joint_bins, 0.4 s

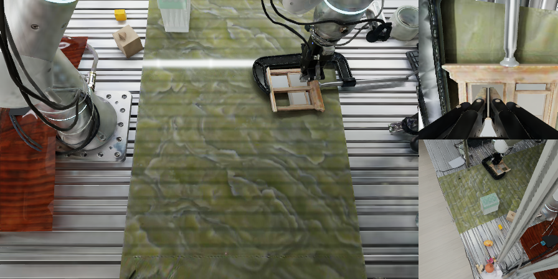R joints 16 -40 7 102 -8 52 23, 625 147 25, 1 -1 -100, 10 -100 1, 0. Camera 348 -346 818, 0 35 -94, 100 1 0

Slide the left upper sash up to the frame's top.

124 136 128 133 129 126 124 0
